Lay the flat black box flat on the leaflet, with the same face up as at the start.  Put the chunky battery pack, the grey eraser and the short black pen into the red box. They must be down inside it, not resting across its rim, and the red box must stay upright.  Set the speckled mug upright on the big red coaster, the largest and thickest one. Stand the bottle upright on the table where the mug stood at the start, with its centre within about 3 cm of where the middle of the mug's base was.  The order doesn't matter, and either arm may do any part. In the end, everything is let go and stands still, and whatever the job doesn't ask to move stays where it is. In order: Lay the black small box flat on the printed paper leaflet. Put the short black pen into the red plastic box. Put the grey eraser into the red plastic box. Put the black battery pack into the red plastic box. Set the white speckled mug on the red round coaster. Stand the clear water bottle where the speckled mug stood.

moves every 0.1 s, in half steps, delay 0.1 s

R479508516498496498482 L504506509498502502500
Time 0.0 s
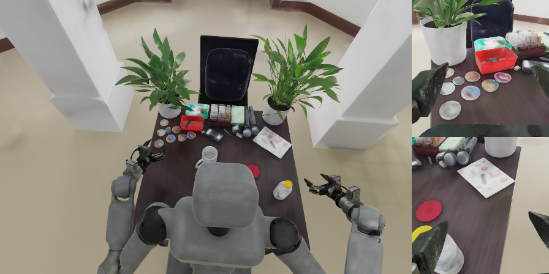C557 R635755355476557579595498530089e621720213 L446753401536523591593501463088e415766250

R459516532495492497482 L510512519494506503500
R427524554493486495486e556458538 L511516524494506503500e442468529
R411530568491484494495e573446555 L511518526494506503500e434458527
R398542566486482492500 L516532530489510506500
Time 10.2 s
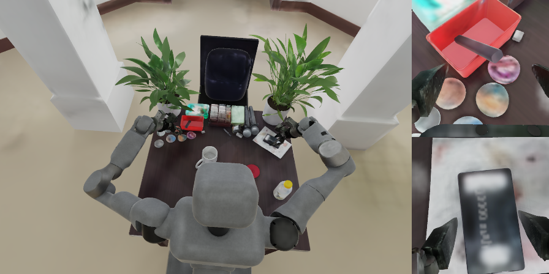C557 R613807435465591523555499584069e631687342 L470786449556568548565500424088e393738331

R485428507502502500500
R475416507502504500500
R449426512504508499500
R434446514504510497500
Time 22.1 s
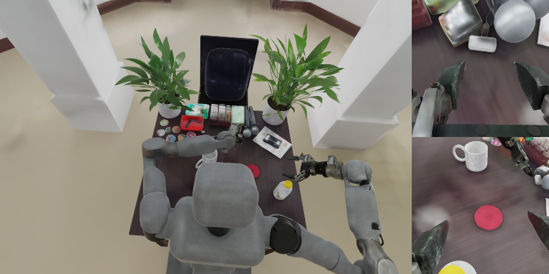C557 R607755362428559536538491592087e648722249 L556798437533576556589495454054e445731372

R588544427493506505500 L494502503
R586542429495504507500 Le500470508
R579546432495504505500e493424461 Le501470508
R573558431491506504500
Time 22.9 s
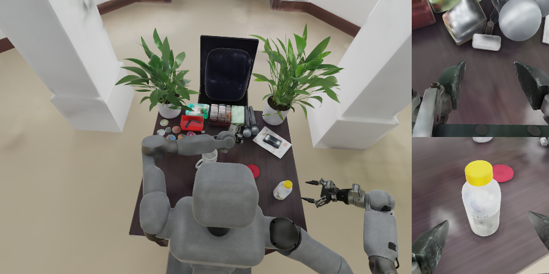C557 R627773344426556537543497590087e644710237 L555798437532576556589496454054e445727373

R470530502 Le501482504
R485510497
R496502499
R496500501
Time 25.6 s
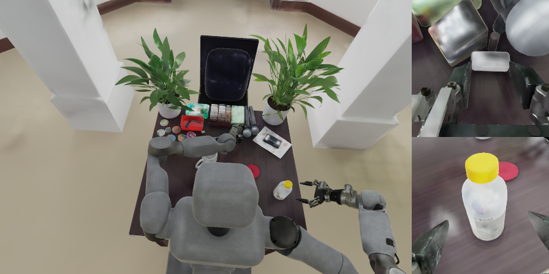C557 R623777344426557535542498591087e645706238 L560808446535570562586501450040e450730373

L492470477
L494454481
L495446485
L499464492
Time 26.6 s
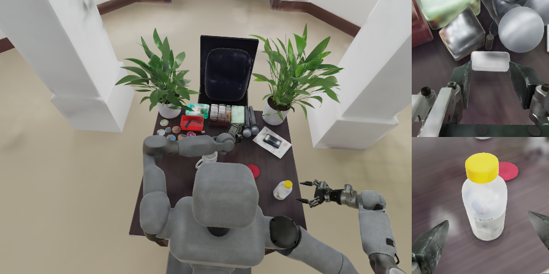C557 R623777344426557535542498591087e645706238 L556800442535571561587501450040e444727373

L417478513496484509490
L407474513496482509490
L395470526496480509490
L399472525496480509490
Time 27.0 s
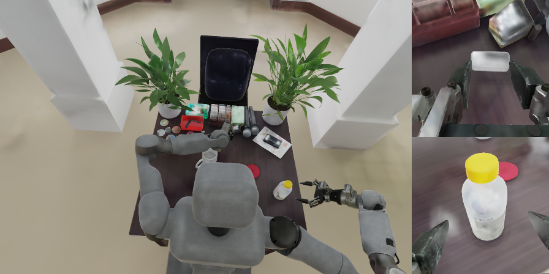C557 R623777344426557535542498591087e645706238 L536797444521576562592505462040e436723372

L397470538496480511490
L402472541494480511490
L400470551496478511490
L398470556496478511490
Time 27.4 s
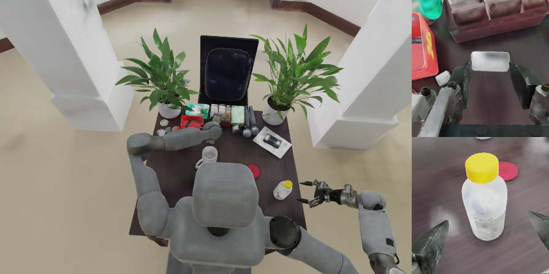C557 R623777344426557535542498591087e645706238 L516792452506580560596512475040e430718371

L399474558496478511490
L399476560496478511490
L414498551498482509490
L427518544497484507490e505476505
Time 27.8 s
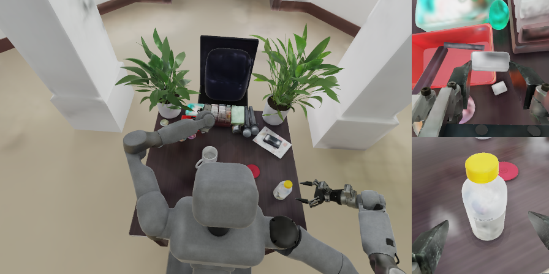C557 R623777344426557535542498591087e645706238 L497788462491581558598518489040e429715371

L450548526497490505490e511486506
L465560521501494506490
L485562507
L496558499
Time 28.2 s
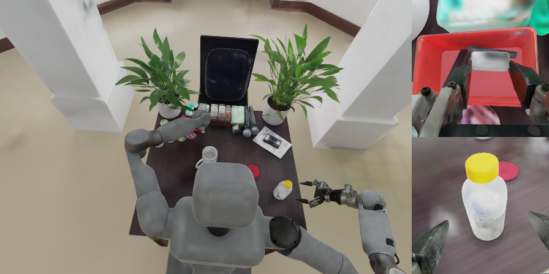C557 R623777344426557535542498591087e645706238 L489799466486581556597521493040e430714371

L500534500
L500518500e511486506
L502506502500500500514e509476506
L499498504500500502508
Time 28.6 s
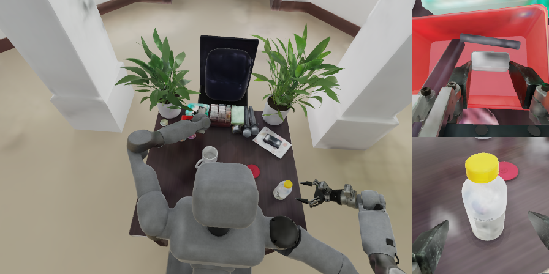C557 R623777344426557535542498591087e645706238 L489804466486582556597521493041e432715371

L500498502500500500505
hold
hold
hold
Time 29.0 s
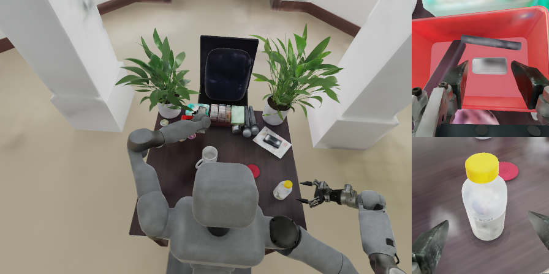C557 R623777344426557535542498591087e645706238 L489804466486582556597521493047e432713372

L502476502
L504452501
L522430500500512500500
L541424492500524500500
L557446489500534498500e494444499
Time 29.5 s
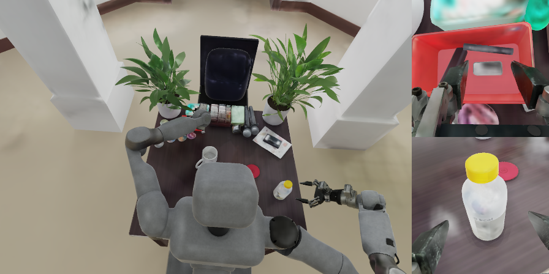C557 R623777344426557535542498591087e645706238 L493792465490582556596521485047e431708372

L567468488500538498500e502446500
L558490485498538502514
L566498484498540500514
L564504482498538500511
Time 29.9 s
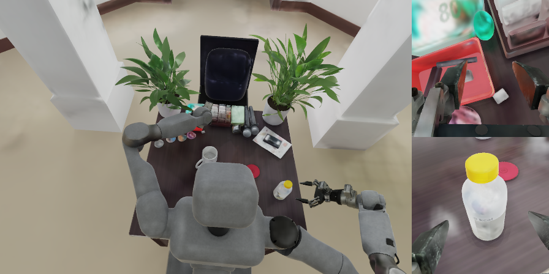C557 R623777344426557535542498591087e645706238 L507789463508583555588520458058e432699372

L564506482498538500500e523462506
L566506484496538501500e532456508
L557502489498536502500
L557502491500536502500
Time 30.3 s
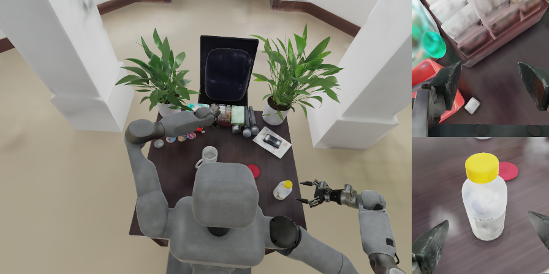C557 R623777344426557535542498591087e645706238 L521790459523584549573519434061e436694373

L561506487498538500500e540468507
L563504488498538500500e548464507
L554502496500536502500
L558502493498536500500
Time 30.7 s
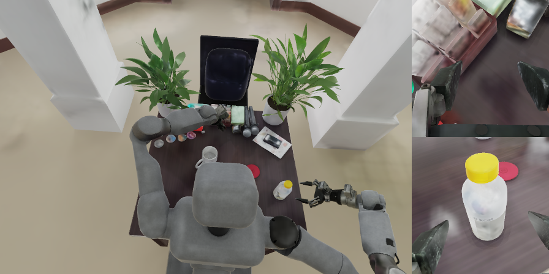C557 R623777344426557535542498591087e645706238 L535791455536585539551517416061e444690374

L559504491498536500500
L552502494500532500500
L544504496500528500500
L523504502500514500500
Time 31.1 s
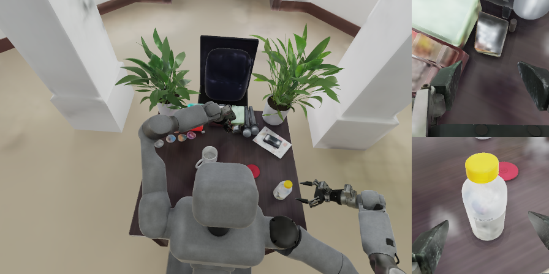C557 R623777344426557535542498591087e645706238 L547791452545585528528516405061e452689376

L505504505
L498502502
hold
hold
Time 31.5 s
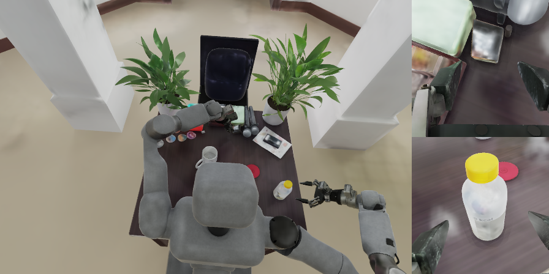C557 R623777344426557535542498591087e645706238 L548791453545585527528516405061e456691376

L512520508
L523536514
L534552518
L538558528500502502500
L529550523
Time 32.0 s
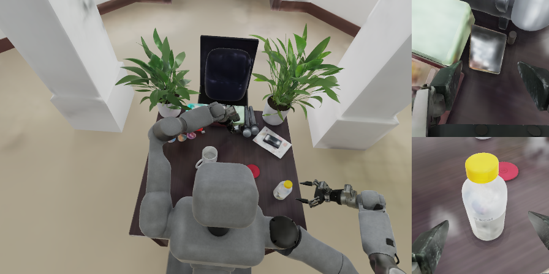C557 R623777344426557535542498591087e645706238 L554801456545585526526516405061e462697378

L518534521e525550501
L505518515e506538501
L509510504
L506504501500500498472
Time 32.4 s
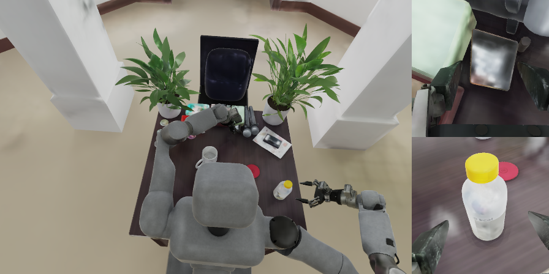C557 R623777344426557535542498591087e645706238 L557806459544585527527516405061e467704378

L504502501500500498472
L502500502500500500479
L502500500500500500487
L502500500500500500487
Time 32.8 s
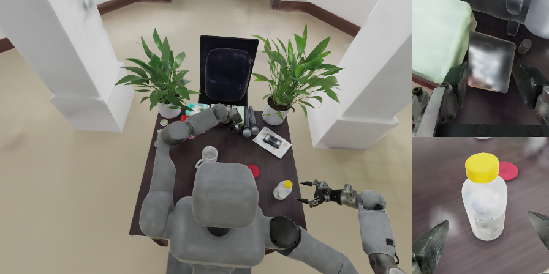C557 R623777344426557535542498591087e645706238 L557806459545585527527516405047e467705378

L500500500500500500487
L498496500
L496492501
L494476503
L493462505
L495452507
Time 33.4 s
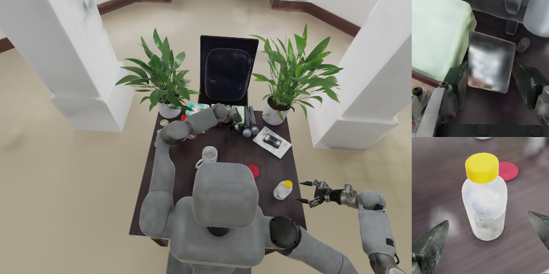C557 R623777344426557535542498591087e645706238 L556803459544585527526516405047e466703378

L495454505
L498470502e488494500
L500486502e490504500
L504498497
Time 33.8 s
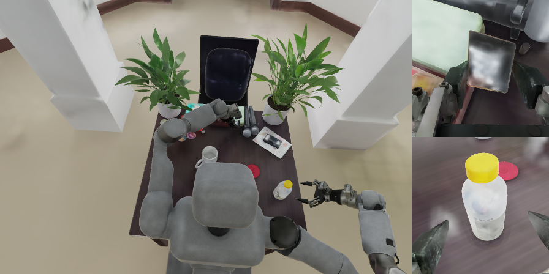C557 R623777344426557535542498591087e645706238 L555797460544585527527516405047e464700378

hold
hold
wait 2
L493480497500496500490
L489460494500494500490
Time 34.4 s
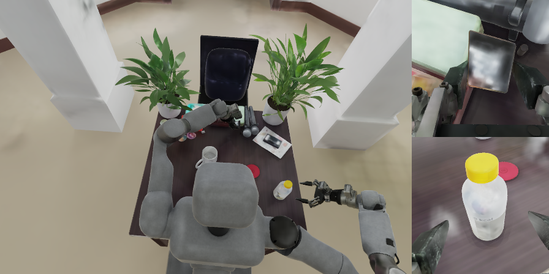C557 R623777344426557535542498591087e645706238 L555797459544586527528516405047e462700378

L475456486500484500490
L461470475498476500490
L449486465496472501490
L444490464498468502490
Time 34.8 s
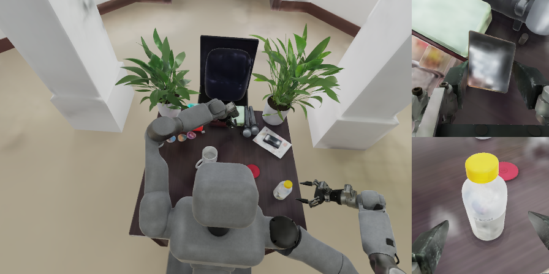C557 R623777344426557535542498591087e645706238 L545790456538586534544515411047e452695377

L440492471498466502490e451470487
L441492477496466501490e467458488
L430490495499464504490
L427492503499464504490
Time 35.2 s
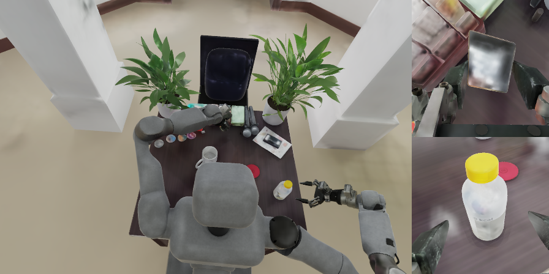C557 R623777344426557535542498591087e645706238 L531789452526587541566514427047e443691374

L432492507498464502490
L431490513498464502490e490470492
L430490519498464502490e499464492
L424488528499464504490
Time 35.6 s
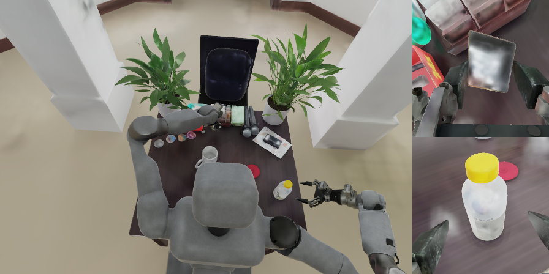C557 R623777344426557535542498591087e645706238 L517788454514589544583514447047e439688373

L425490532499462504490
L422490539501462504490
L426490538500462502490e510482498
L421490537498460502490e512484500
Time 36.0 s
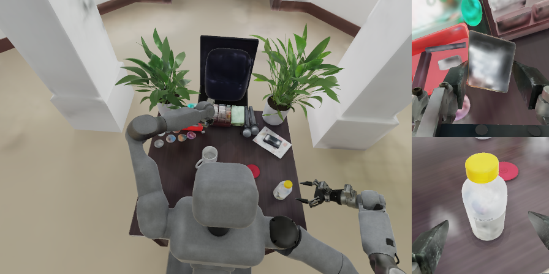C557 R623777344426557535542498591087e645706238 L503787459500590544595514471047e439686372

L426496538499466504490
L436508536500468502490
L457538522500478502490
L478558510500490502490
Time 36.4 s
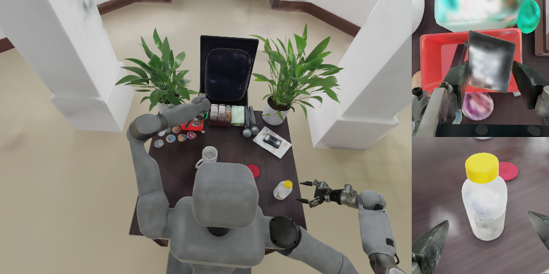C557 R623777344426557535542498591087e645706238 L490789465489590542598515492047e441688373

L492562501
L496554501e503542507
L498532502e501532504
L500518500
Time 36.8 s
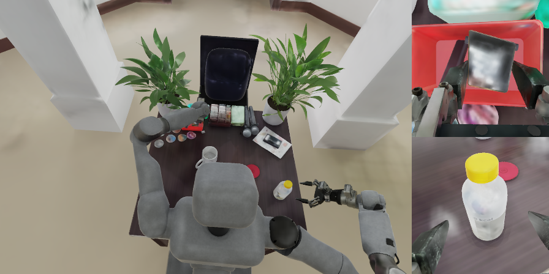C557 R623777344426557535542498591087e645706238 L490800465489590542598516492047e442693375

L497504505500498500514
L496500503500498500508
L500500500500500500506
hold
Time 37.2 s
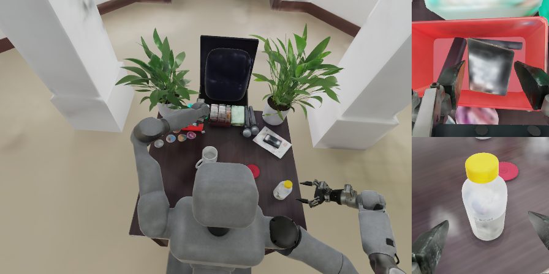C557 R623777344426557535542498591087e645706238 L489800466488590542599516493054e442695375

hold
hold
hold
L501480496
L504460489500504500500
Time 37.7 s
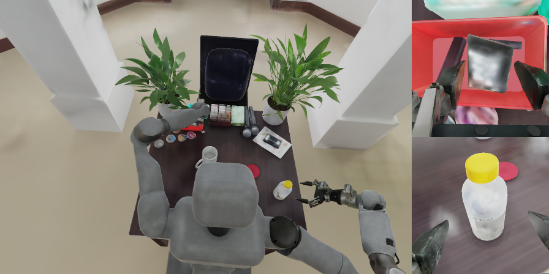C557 R623777344426557535542498591087e645706238 L489800465488590541598516493054e440693374

L514444465502512498476
L523440441503518493476
L533450416503524493482
L539458405502528491494
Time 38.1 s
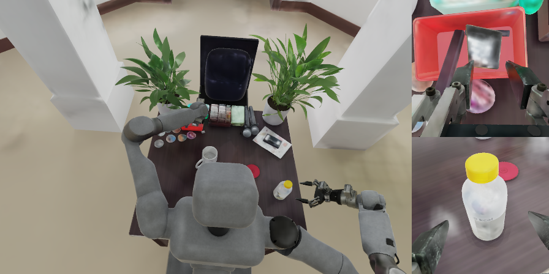C557 R623777344426557535542498591087e645706238 L492788456496590544598513483032e432687370

L543470394500532492500
L541474395500530492500
L543480392502530491500
L541484393502530491500
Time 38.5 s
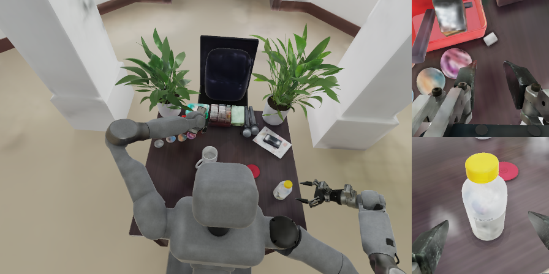C557 R623777344426557535542498591087e645706238 L500783436510589545593508463030e420682362

L543490390500528492500
L541492393503528493500
L541494391503530493500
L540496389500530492500
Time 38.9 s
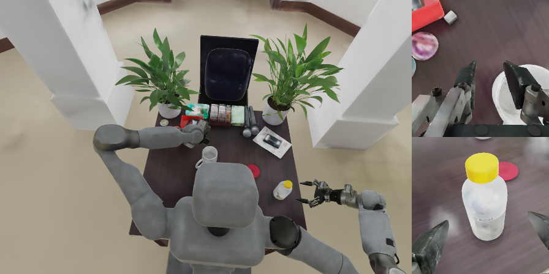C557 R623777344426557535542498591087e645706238 L508781415524587544584504445030e411681356

L535498396500526492500
L532498400501524494500
L526498420501520496500e487492486
L520498441501516496500
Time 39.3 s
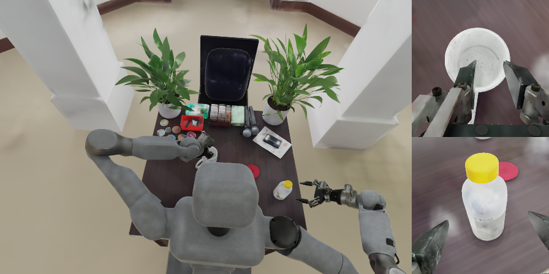C557 R623777344426557535542498591087e645706238 L514781396535585539573501432030e406682353

L507500472500508498500
L500500490
hold
hold
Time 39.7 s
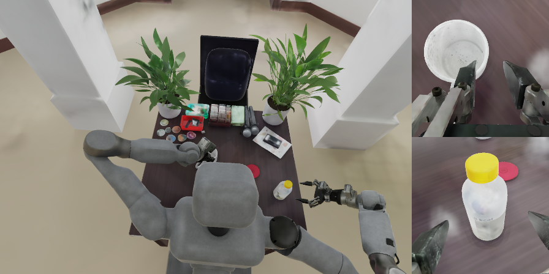C557 R623777344426557535542498591087e645706238 L515781393537585538571500429030e406682353

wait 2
L508518509
L514536518
L519558525
L522566529
L519556523
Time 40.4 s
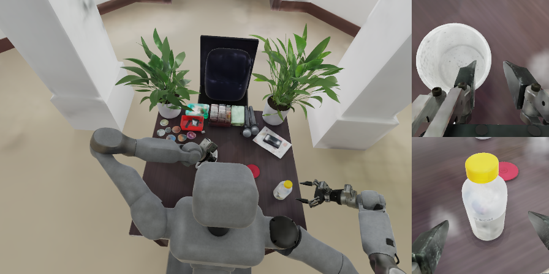C557 R623777344426557535542498591087e645706238 L519790397538584538571501429030e410685357

L513540516
L508524511
L505516505
L503506504500500500470
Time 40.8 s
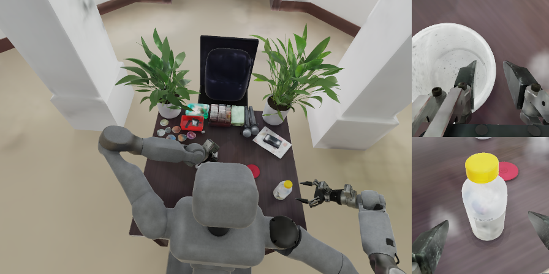C557 R623777344426557535542498591087e645706238 L521795399537585538571500430030e414688361

L500502502500500500470
L500502502500500500480
L500502502500500500494
L500502502500500500494
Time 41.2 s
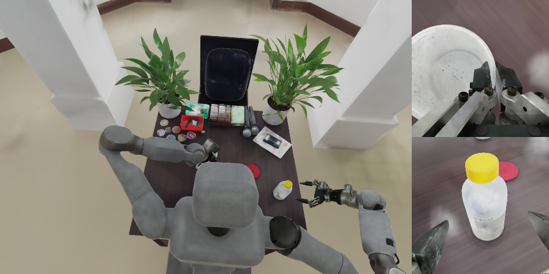C557 R623777344426557535542498591087e645706238 L521796400537585538571500429007e414688361

L500502500500500500494
L500498500
L500494500
L500482500
L500470500
L503460504
L505460505
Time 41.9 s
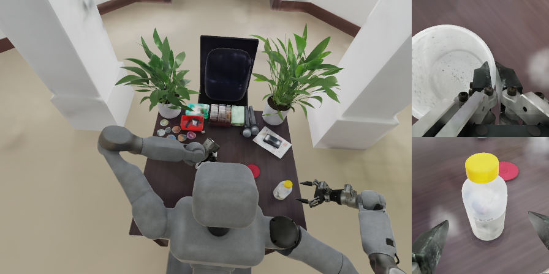C557 R623777344426557535542498591087e645706238 L521792399537585537571500430007e414687360

L505472505
L505484505
L502490502
L502492502
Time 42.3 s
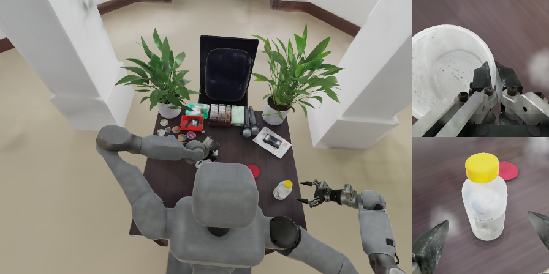C557 R623777344426557535542498591087e645706238 L521790399537585537571500429007e413685359

L500494502
L500496502
hold
hold
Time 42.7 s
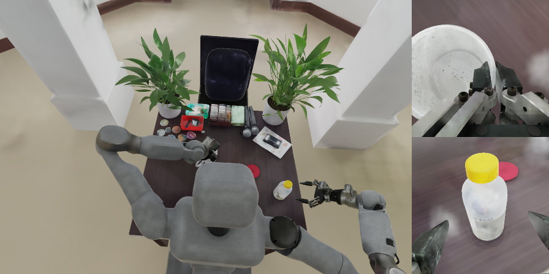C557 R623777344426557535542498591087e645706238 L521789400537585538571500430007e414685360

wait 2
L524500489500510500494
L549500479500520500494
L575500468500532500494
L585502464500536500494
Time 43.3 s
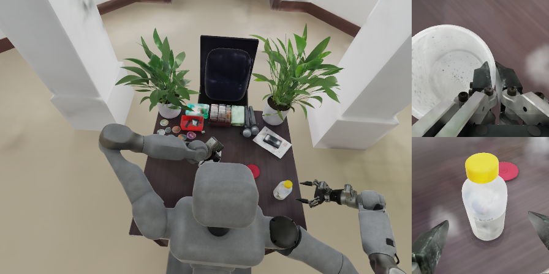C557 R623777344426557535542498591088e645706238 L530789396542585533560501420007e419684363

L591502463500538500494
L589502463500538500494
L589502463500538500494
L589502463498538500494e582480525
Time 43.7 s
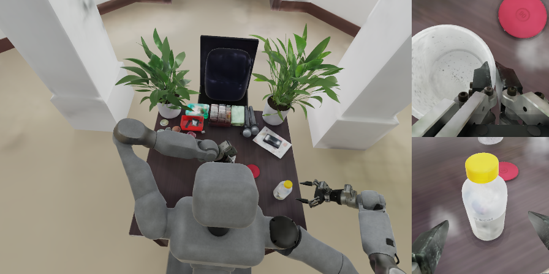C557 R623777344426557535542498591088e645706238 L549788387550585519535501406007e432683369

L591502465498538500494e590478524
L588500471502536500494
L587504474502536500494
L589508467500536500494
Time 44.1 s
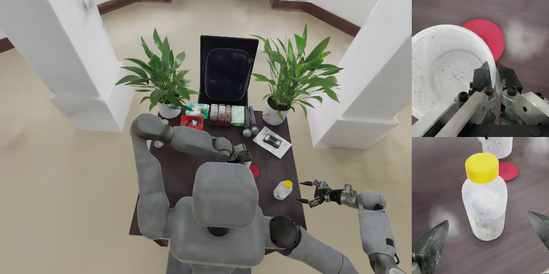C557 R623777344426557535542498591088e645706238 L568789378553584504506501400007e448681373

L567522477500526500494
L547530489500518500494
L520528498498508500494
L506518501
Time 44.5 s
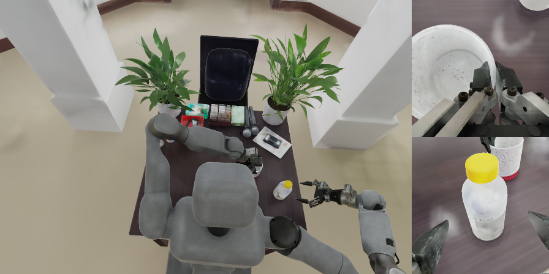C557 R623777344426557535542498591088e645706238 L578793374553584496491501400007e459683375

L498510502500498500524
L500506500500498500524
L500506498498500502519
L497506496498500502506
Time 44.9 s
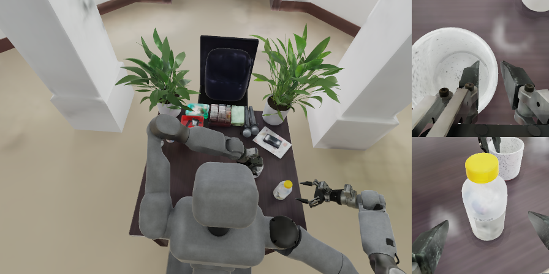C557 R623777344426557535542498591088e645706238 L579793375554584496492501400029e460684375

L498506498
L496506499
L497504496
L497504496
L498504498
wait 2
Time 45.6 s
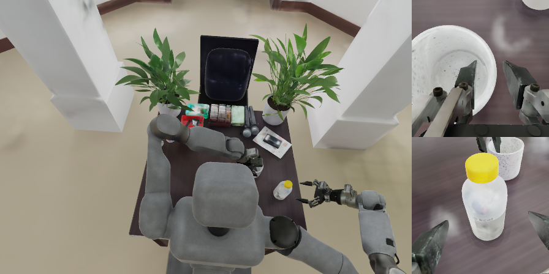C557 R623777344426557535542498591088e645706239 L578794375553585496492501400029e460684375

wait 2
R483514509 L496474501
R466528516 L492448501
R441544521 L471426506
R429552525 L446424506
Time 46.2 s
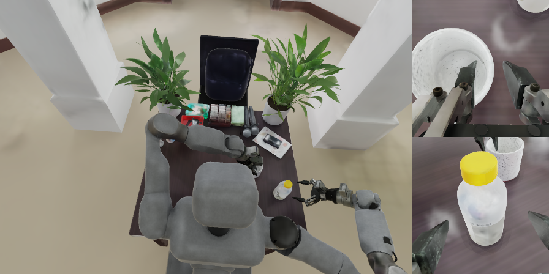C557 R618782348426557537543497590088e646706241 L575786375553585496492500400029e455679373

R436546518e516488532 L416440508
R451536511e513490528 L399454505
R471522506 L387470505
R482512501 L385474505
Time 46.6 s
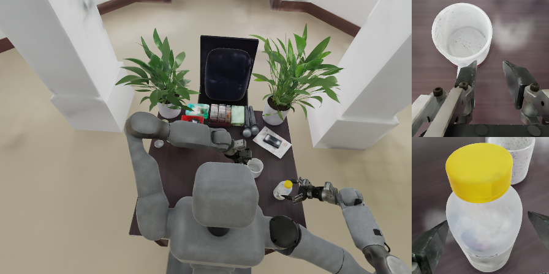C557 R608789351426557536542498591088e649705245 L556776377553585496492501400029e437671366

R494506499498500500463 L383482506e403470441
R497504496498500500463 L381486506e405476436
R500502498500500500471 L379492506
R500502498500500500485 L381496508
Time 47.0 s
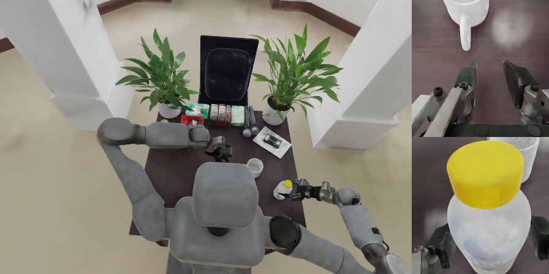C557 R607789351426557535542498591066e649705246 L531774379553585496491501400029e417668354

R500502498500500500485 L383498508
R500502498500500500485 L383500508
R500498498 L384500510
R500494498 L384500510e420542419
